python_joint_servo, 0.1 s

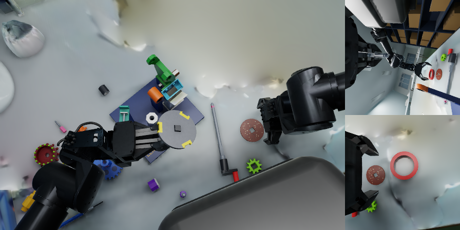R joints -66 -63 116 -121 134 -58 -4, 240 -294 39, 0 0 -100, -97 26 0, 99. L joints -13 45 -50 -102 -128 9 65, 269 9 288, -27 -95 18, 93 -31 -19, 11. Camera 164 42 907, 23 -9 -97, -36 -93 0
right.servo_j([-1.160, -1.097, 2.024, -2.118, 2.345, -1.012, -0.075])
right.gripper.move(0.099)
left.servo_j([-0.227, 0.780, -0.876, -1.786, -2.226, 0.152, 1.129])
left.gripper.move(0.011)

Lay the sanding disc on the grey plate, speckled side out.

right.servo_j([-1.158, -1.062, 2.020, -2.131, 2.340, -1.036, -0.063])
left.gripper.move(0.000)
